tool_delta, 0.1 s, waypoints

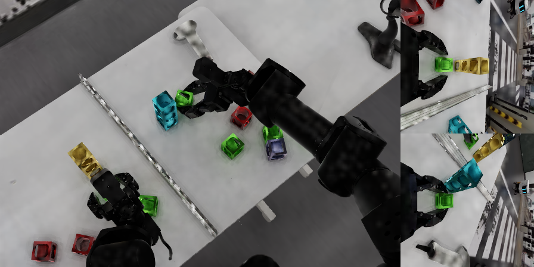R -44 1143 543, -68 71 17, 25 1 97, 44. L -246 1137 290, -47 71 53, 75 1 66, 67. Camera 1167, 0 93 36, 100 0 0

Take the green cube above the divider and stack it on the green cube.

R521500479500501499456 L504501476500500500502
